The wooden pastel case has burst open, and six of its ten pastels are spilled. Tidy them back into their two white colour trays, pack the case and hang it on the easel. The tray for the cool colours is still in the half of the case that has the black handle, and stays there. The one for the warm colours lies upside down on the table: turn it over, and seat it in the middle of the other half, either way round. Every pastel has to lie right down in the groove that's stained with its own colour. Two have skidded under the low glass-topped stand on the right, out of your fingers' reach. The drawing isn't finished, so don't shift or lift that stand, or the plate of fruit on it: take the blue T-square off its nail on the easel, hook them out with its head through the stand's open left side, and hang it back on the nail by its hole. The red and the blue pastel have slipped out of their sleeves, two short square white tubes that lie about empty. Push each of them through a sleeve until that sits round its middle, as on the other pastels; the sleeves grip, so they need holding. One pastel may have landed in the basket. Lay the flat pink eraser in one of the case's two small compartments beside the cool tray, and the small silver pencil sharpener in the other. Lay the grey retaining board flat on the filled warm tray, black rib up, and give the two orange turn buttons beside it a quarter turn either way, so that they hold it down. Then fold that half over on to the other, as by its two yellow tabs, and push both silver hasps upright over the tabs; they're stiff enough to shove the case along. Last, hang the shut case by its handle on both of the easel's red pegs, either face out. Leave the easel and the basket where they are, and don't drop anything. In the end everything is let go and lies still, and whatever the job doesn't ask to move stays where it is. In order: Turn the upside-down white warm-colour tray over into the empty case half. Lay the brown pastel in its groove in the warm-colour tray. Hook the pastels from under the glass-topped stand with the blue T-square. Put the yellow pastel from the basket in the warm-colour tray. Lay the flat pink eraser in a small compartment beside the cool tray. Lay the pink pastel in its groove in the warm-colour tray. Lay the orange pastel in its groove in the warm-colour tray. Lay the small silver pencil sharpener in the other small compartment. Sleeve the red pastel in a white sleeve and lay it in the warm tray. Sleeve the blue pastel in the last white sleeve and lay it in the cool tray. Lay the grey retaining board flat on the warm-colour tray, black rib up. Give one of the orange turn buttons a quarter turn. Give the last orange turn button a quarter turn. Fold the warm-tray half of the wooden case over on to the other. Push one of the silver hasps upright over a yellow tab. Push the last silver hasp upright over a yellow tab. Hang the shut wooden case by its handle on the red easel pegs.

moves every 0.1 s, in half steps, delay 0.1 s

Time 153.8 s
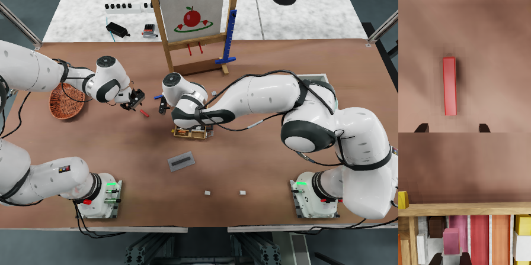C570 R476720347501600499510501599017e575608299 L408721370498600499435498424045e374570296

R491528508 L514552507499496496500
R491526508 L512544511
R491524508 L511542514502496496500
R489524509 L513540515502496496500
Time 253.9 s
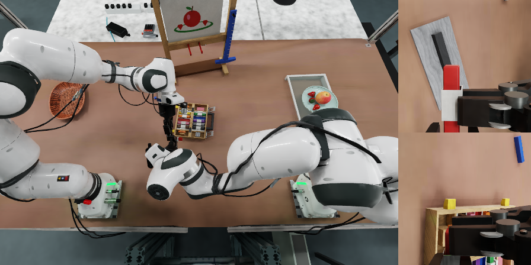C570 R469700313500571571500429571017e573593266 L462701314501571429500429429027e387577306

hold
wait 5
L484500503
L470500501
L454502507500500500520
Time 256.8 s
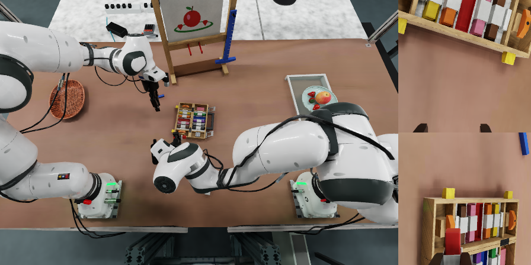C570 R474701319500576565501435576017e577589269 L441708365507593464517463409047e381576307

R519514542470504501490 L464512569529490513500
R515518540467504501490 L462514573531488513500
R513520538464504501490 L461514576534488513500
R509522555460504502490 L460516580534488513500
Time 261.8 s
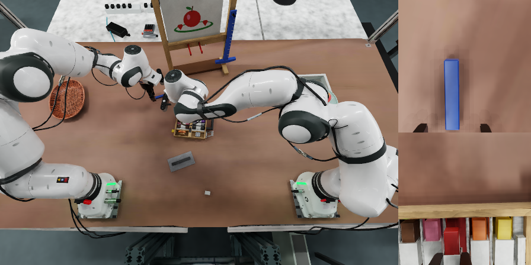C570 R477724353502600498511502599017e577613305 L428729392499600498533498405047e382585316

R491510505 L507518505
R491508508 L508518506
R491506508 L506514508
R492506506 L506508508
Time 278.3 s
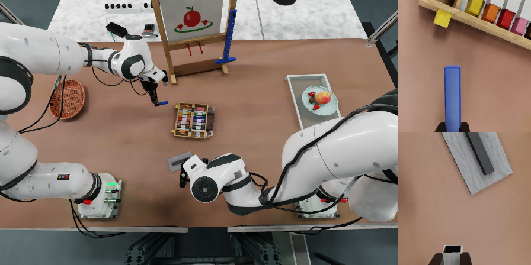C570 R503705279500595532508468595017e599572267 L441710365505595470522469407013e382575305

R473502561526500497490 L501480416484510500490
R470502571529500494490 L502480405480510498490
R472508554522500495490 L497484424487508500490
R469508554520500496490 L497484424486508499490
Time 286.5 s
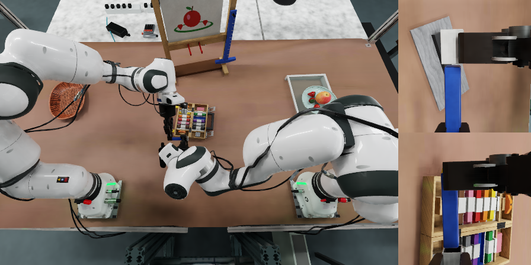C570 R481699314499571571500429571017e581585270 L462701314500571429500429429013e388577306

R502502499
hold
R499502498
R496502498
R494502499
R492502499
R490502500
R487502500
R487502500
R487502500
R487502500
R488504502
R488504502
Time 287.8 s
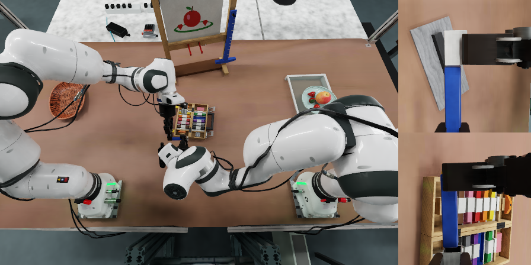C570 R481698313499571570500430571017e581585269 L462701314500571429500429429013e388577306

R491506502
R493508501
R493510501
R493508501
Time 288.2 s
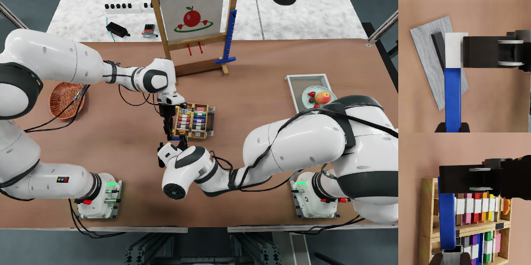C570 R481699314500571570500430571017e581585269 L462701314500570429500429430013e388577306

R493506501
R494502499
hold
hold
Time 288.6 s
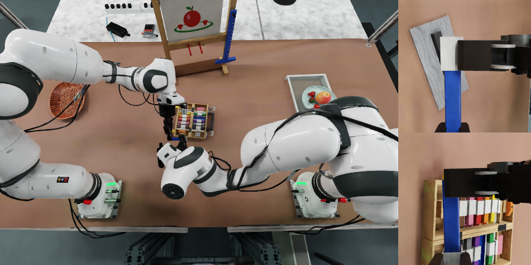C570 R479699313500571570500430571017e580586270 L462701314500570429500429430013e388577306

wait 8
R493500501
R483500501
R472500500
R462500501
R462500501
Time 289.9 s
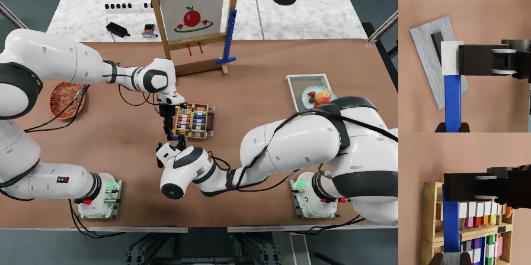C570 R478699314499571570499430571017e579587270 L462701314500570429500429430013e388577306

R460500499
R462500498
R462500498
R465500498
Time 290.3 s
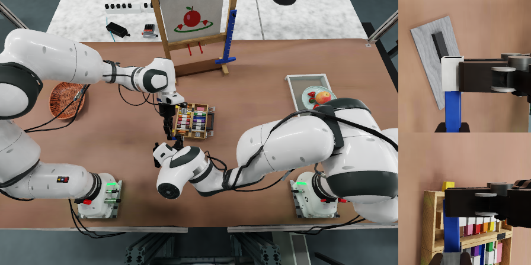C570 R475699314499571570499430571017e578588270 L462701314500570429500429430013e388577306

R465500498
R465500498
R469500497
R475500498
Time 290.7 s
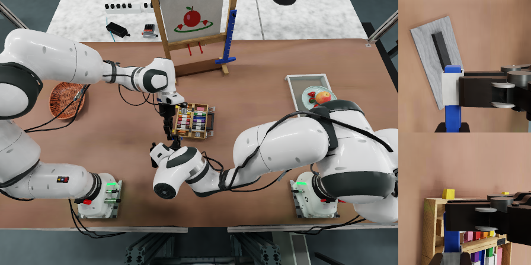C570 R472699314499571570499430571017e576590270 L462701314500570429500429430013e388577306

R480500498
R485500497
R486500499
R487500497
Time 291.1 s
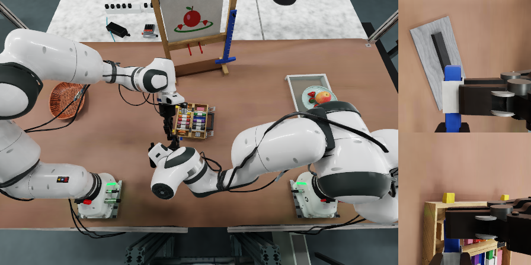C570 R471699314499571570500430571017e575591270 L462701314500570429500429430013e388577306

R489500499
R493502498
hold
hold
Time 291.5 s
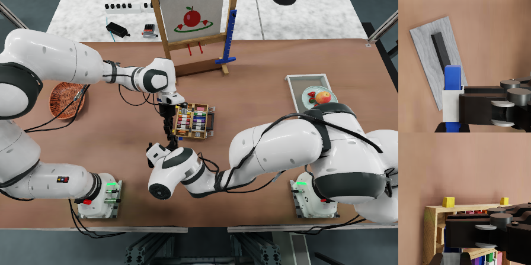C570 R469699314499571570500430571017e574592270 L462701314500570429500429430013e388577306

hold
R504500499
R504500499
R503500500
R503500500
R503500500
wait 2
L500500500500498500514
L500500500500498500514
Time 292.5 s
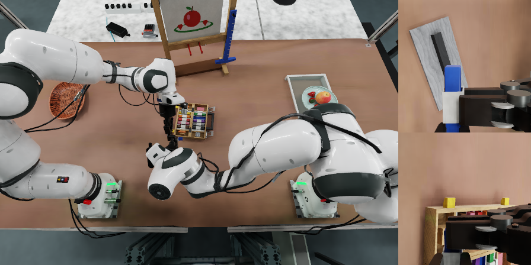C570 R469699313500571570500430571017e574592270 L463701314500570429500429430013e388577306

L500500500500498500514
L497500497500500500505
R504500502 L495498494
R505500503 L496498495
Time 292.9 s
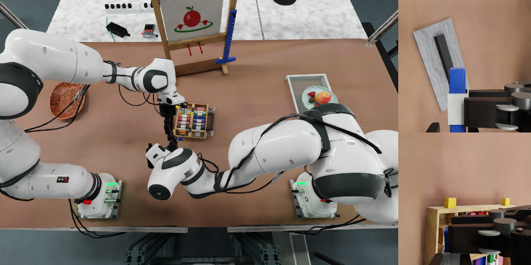C570 R469699313499571570500430571017e574592270 L463702314501571430500430429027e388577306

R505500503 L497496497
R505500503 L497496497
R505500503 L499496498
R504500502 L499496498
L499496498
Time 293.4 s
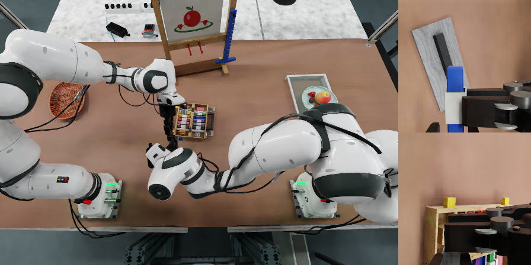C570 R470699313500571570500430571017e574592270 L463702314501571429500429429027e388577306

R516498500 L483496498
R527498501 L467496498
R541496502 L449496498
R549494503 L433494501
R564494509495500504490 L415494498507498499518
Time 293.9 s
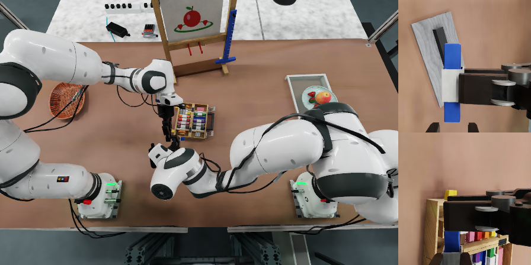C570 R474700314501571571498430571017e576590270 L459703314501570429501429430027e387576304

R575494516491502505490 L402492495516496500518
R564494515491502505490 L415492495516496500517
R573494520487502506490 L418494495521496501500
R581498519484504506490 L420496494523498502500
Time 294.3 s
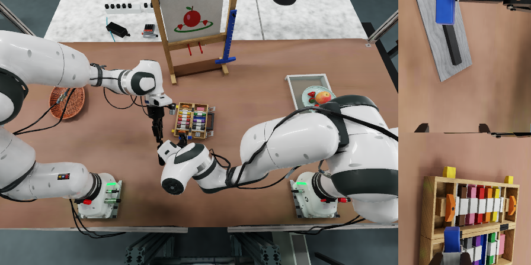C570 R483701316501574568499432574017e582585271 L447702313502573431504431427045e384571296

R590500521481504505490 L420498494524498501500
R595500530478502505490 L420500491524496501500
R595500536477502503490 L419500489525494502500
R578496532480500504490 L431500489523496502500
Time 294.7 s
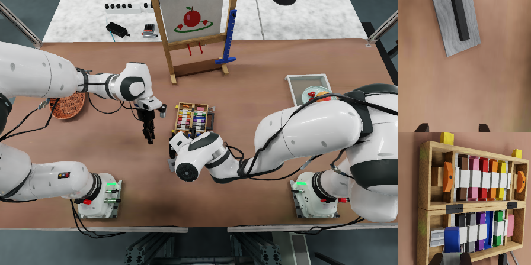C570 R495703321502580560502440580017e589579274 L437703311503578438508438422045e385566283

R566500542475500505490 L446500482528494503500
R552504550470502504490 L462498477535492502500
R531512565461502503490 L477500469539492504500
R512516581457504504490 L484498464542494507500
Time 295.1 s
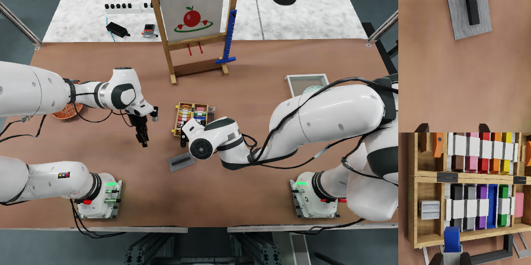C570 R506705330503590543505457590017e597575278 L432704307506586449515449415045e387563264

R498512564468502505490 L486496473535498508500
R477514566468502505490 L498498476534498506500
R457524561467502504490 L512500477532494507500
R448530556467502504490 L519502479528494506500
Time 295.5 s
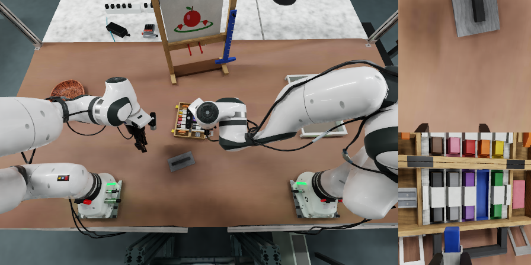C570 R508705339502596529507471595017e598576284 L432704303505592461518460410045e388564249

R447534562468502503490 L541506477526494507500
R450536562470502501490 L562510477528492506500
R452534561467502501490 L579512476529492507500
R454536554470502501490 L588514474529492507500
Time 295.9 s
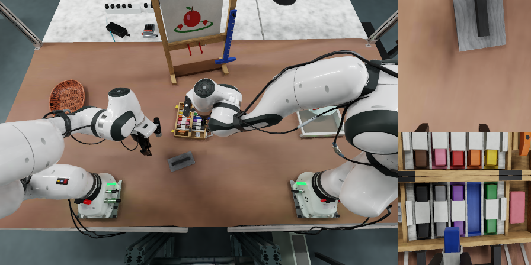C570 R504709349501599513510487599017e595583293 L441707299503597475524475406045e388565240

R455538550470502501490 L592514473528492506500
R458538540474502503490 L590510477525492502500
R462544529481502502490 L598508474521492501500
R467544520488500502490 L599510473518494500500
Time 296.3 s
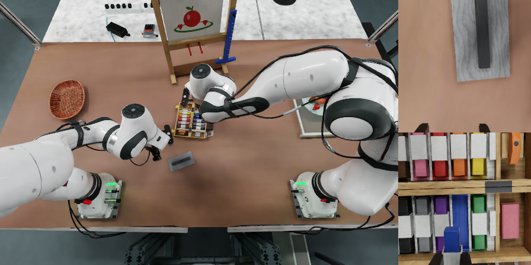C570 R502713355501600503511497599017e593589300 L450709296501599488529489405045e389566237

R471538509493500501490 L587508477513496500500
R476528502493500501490 L578512482510496500500e532498533
R478520502 L568512488508496501500e534498534
R480516501 L562510490508498501500
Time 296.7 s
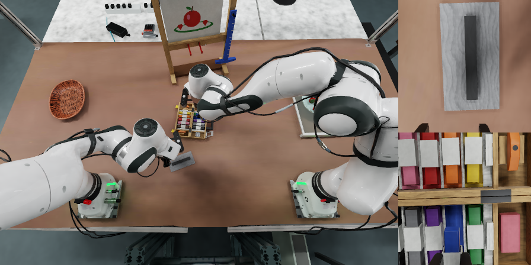C570 R501718356501600501511499599017e591592303 L460712293500600497533497406045e393567236

R480512501 L553506492
R481510502 L548506492
R481508502 L540508493
R481508502 L536510494
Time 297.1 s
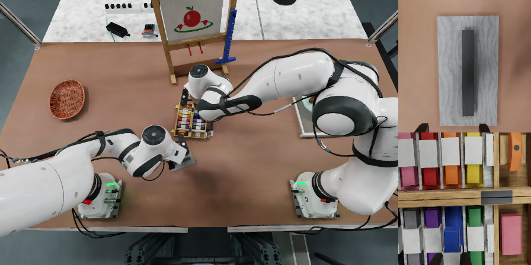C570 R501718356501600501511499599017e590593303 L463715292499600501534502406045e397568238

R481508502 L536510494
R481508502 L535506492
R483508501 L535506492
R490506500 L534506490
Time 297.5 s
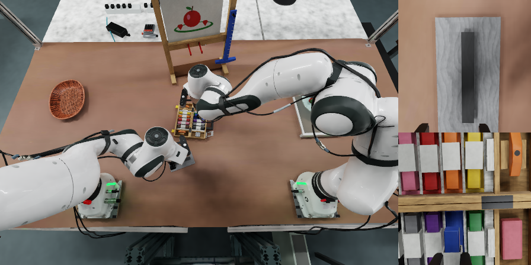C570 R499719356500600500511500599017e590594304 L464718292498600501534501406045e400568241

R496504501 L532502492
L532496492
R503496500 L532490492
R504496499 L532488492
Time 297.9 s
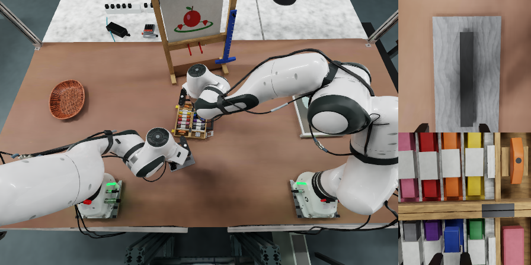C570 R498720357500600499511501599017e589596305 L464719292498600500534501406045e401568243

R503496497 L532486492
R503496497 L528488493
R504496499 L519492495
R504496499 L507498499
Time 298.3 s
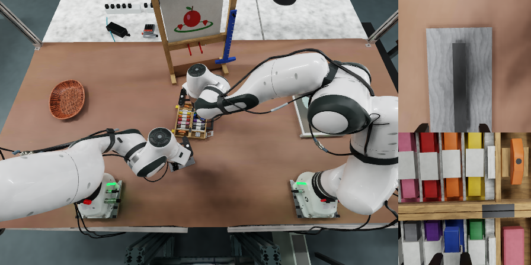C570 R498720356500600499511501599017e589596305 L468717291500600499533499405045e400567245

R504496499
R504496499
R504498499 L497502500
R504498499
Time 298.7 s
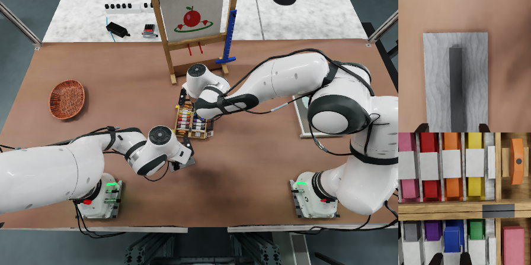C570 R498720356500600499511501599017e589596305 L468717291501600498533498406045e400567246

R504498499 L496502501
R504498499 L497500503
R504498499 L495500504
R504498499 L495500504
R504498499 L495500504
R504498499 L495500504
L495500504
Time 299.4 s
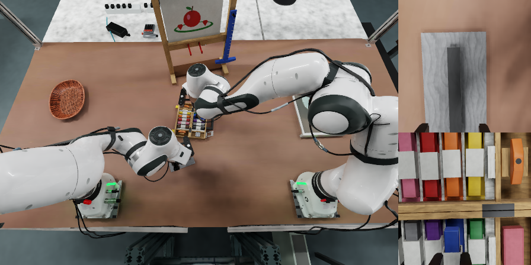C570 R498719356500600499511501599017e590595305 L468717291501600498533498405045e400567246

L495500504
L495500504
L495500504
L498500504
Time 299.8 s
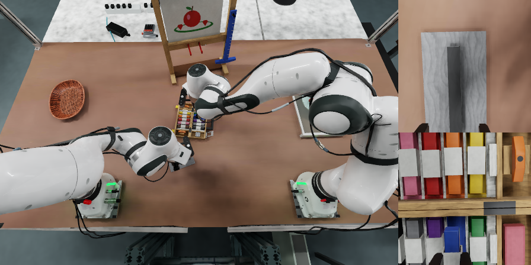C570 R499719356500600499511501599017e590595305 L468717291500600499533498405045e400567246

L498500504
L498500504
hold
hold
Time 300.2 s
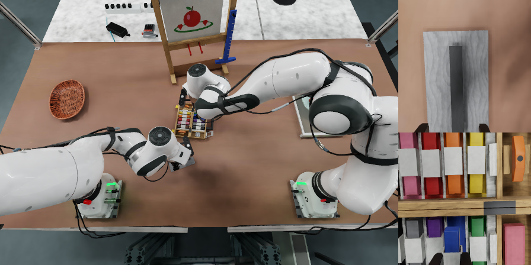C570 R499719356500600499511501599017e590595305 L468717291500600499532499405045e400567246

hold
hold
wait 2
R498508501 L510514500500498500500
R498516501 L518526503
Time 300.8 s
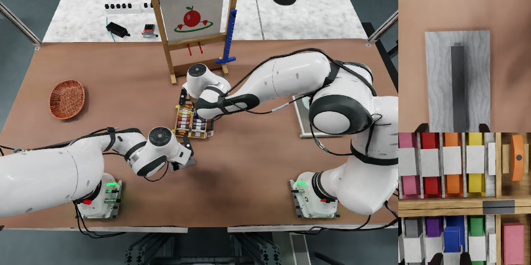C570 R499719356500600499511501599017e590595305 L468718291500600500532500405045e402568245

R498522501 L529538507500496500500
R497526503 L539540512
R494524502 L537530513
R491526502 L533528514
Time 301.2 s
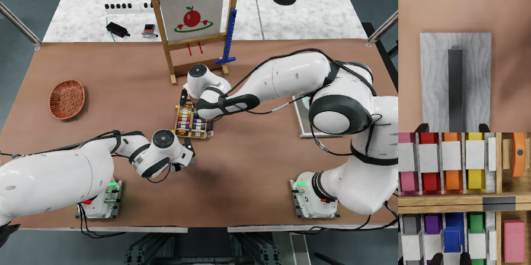C570 R500720356501600499511501599017e590595305 L469723292499600500535500406045e407570245

R488528502 L532526510
R487528503 L531520506
R487528503 L531518506
R487528503 L529516504498502494500
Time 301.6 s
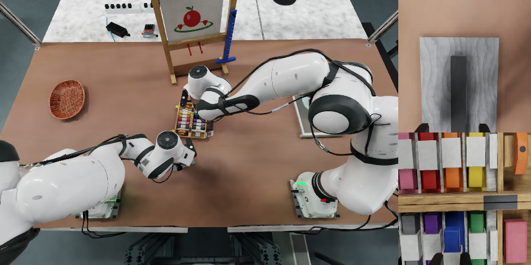C570 R500722356501600499511501599017e590595305 L470727292497600501535502406045e412573243

R487526503 L529516504498502494500
R487526503 L529514504498502494500
R487526503 L529514504498502494500
R488526502 L531514503498502491500
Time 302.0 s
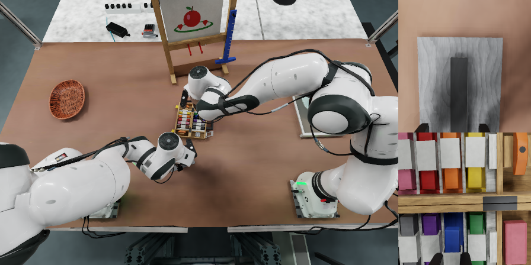C570 R500722356501600499511501599017e590596305 L469730293497600501536502407045e415575242

R487526500 L531510503498502491500
R487526500 L530504501496504493500
R487526500 L530498501498504494500
R487524500 L533494502496502493500
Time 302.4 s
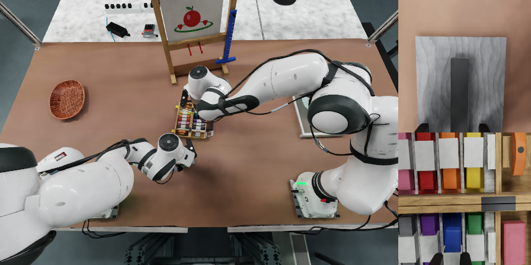C570 R500722357501600500511500599017e589596305 L469732293497600501535502407045e417576241

R487524497 L531496500496502493500
R492520499 L530496501496502493500
R492502506 L525496502498502494500
R494502505 L517498502
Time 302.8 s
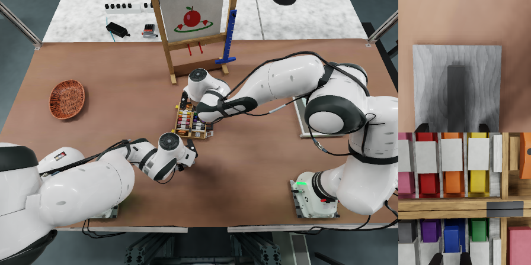C570 R500725356501600499510501599017e588597306 L472731293499600500535501406045e417576242

R494502505 L508498501
R494502505
R494500502
R496496501
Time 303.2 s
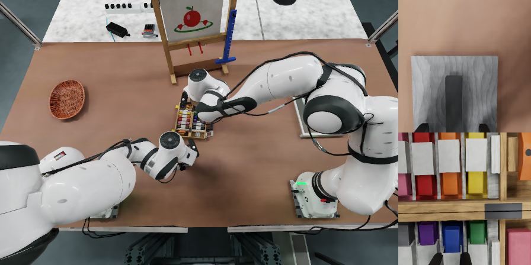C570 R499726357500600499511501599017e588598306 L473731293500600500535500406045e418576242

R499494498
R502492499
R503492500
R503492500
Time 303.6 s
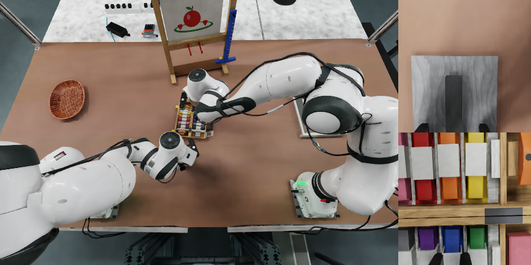C570 R498726356500600499511501599017e588599306 L473731293500600500535500406045e418577242

R503492500
R503492500500498500514 L499500498500500500460
R503492500 L499500498500500500460
R503492500 L499500498500500500460
R503492500500498500496 L499500498500500500475
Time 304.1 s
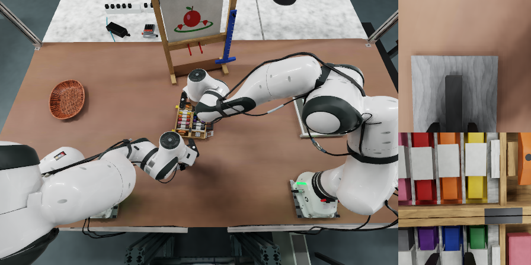C570 R498726356500600499511501599031e588599306 L473731293500600500535500406014e418577242

R503494500500498500489 L499500498500500500487
R504494499500498500489 L499500498500500500487
R504494499 L499500498500500500487
R504494499
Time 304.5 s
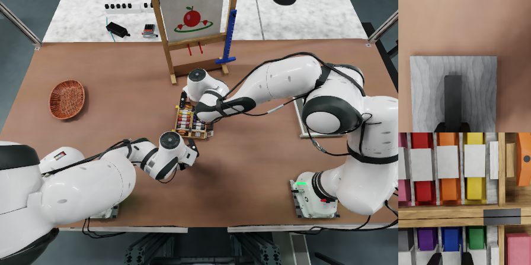C570 R498726357500600500511500599020e588598306 L473731293500600500535500406014e418577242

R504496499
R506498498
R505500496
R505502496
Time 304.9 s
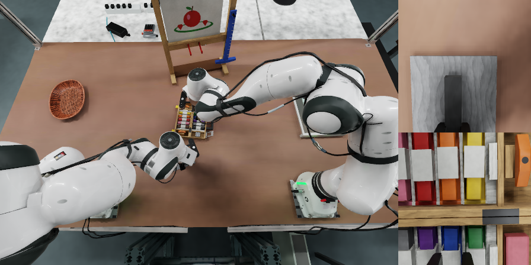C570 R498725357500600500510500599020e588598306 L473731293500600500535500406014e418577242

R505502496
R505494496
R503486497
R502472499
R500462497
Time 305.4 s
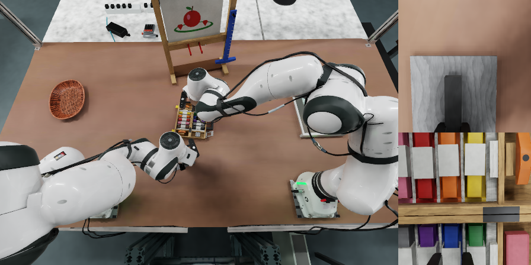C570 R499724357500600500510500599020e589597306 L473731293500600500535500406014e418576242

R511442494500502500500 L498486501
R519426492498504501500 L498472501
R549436488498514501500 L498452501
R573450481498524501500 L499434498
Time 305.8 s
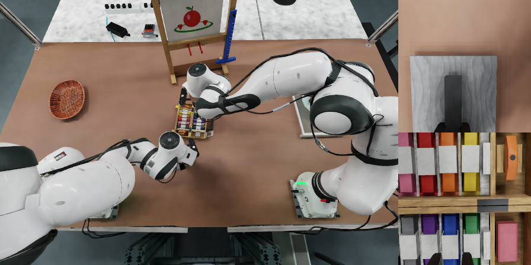C570 R501715358501600501511499599020e592592304 L474729294501600502534502406014e416575241

R589468476496532501500 L497426490
R596482472497536503500 L495428488490496500490
R596488475498538504500 L492436494487494500490
R595490476501538504500 L490444500487492500490
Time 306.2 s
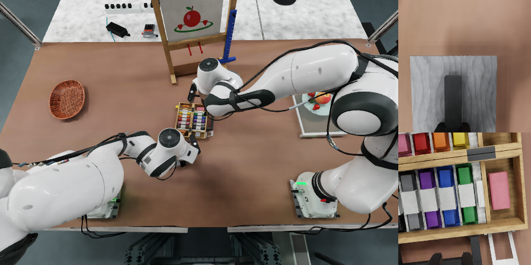C570 R515711355502600499524500597020e599584300 L475719297501600505534504406014e409572241

R568492482501530504500 L487462497488492502490
R567490484502530506500 L491474508488484502490
R568488485502532506500 L494484518490476503490
R578486485502536506500 L495484532491468502490
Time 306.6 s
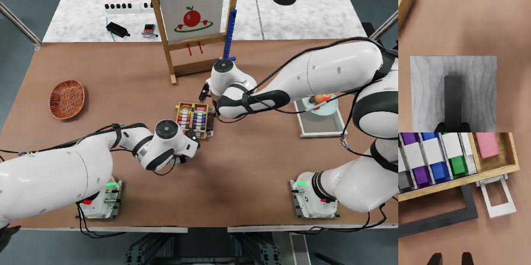C570 R527711353503600499536500593020e605578295 L475714299503600502539501408014e405569244

R559486490502530506500 L499486527491474502490
R562484490502530506500 L505486540491472502490
R566484489502532506500 L510490549491468502490
R576484489502536506500 L514494561492464499490
